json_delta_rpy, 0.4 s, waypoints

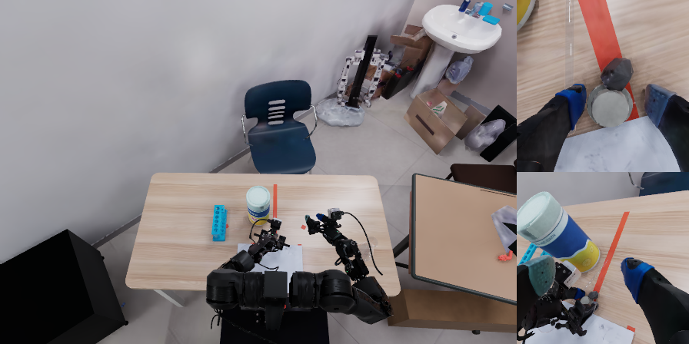R 330 -150 240, 78 52 -34, 35 -82 -46, 56. L 319 4 14, 42 -14 -90, -32 -95 0, 48. Camera -186 32 1369, 54 3 -84, 3 -100 -2

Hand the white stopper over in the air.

{"right": {"position": {"x": 0.0, "y": -0.1, "z": 0.1}, "rotation": {"roll": 0.1, "pitch": 0.0, "yaw": 0.0}}, "left": {"position": {"x": -9.8, "y": 6.3, "z": 0.2}, "rotation": {"roll": 0.3, "pitch": 1.3, "yaw": 4.2}}}
